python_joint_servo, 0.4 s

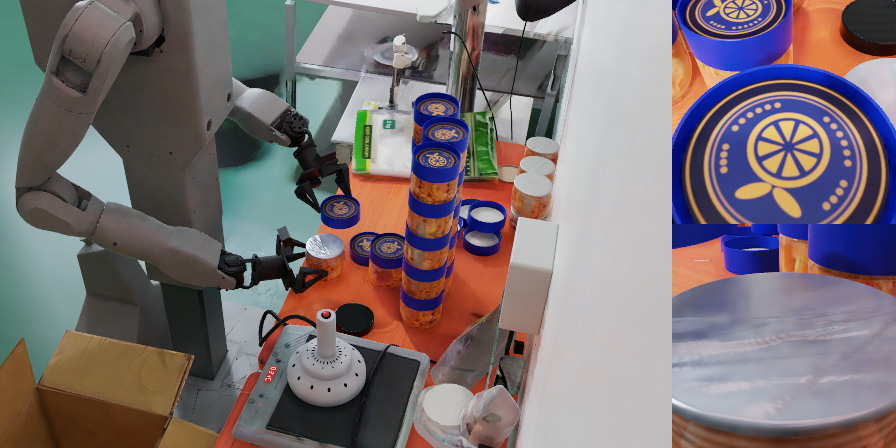R joints 29 -8 12 94 1 21 19, 376 -58 37, 83 55 -12, 56 -83 0, 89. L joints -29 18 -14 -118 -4 23 23, 381 67 125, 65 -57 -50, -67 -74 -1, 88. Camera 819 -1474 1377, -21 74 -64, 96 27 0
right.servo_j([0.510, -0.143, 0.214, 1.632, 0.022, 0.359, 0.330])
right.gripper.move(0.089)
left.servo_j([-0.499, 0.318, -0.245, -2.053, -0.063, 0.398, 0.400])
left.gripper.move(0.088)

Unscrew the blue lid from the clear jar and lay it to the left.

right.servo_j([0.574, -0.166, 0.196, 1.675, 0.008, 0.385, 0.336])
right.gripper.move(0.090)
left.servo_j([-0.518, 0.377, -0.149, -2.027, 0.007, 0.346, 0.464])
left.gripper.move(0.075)
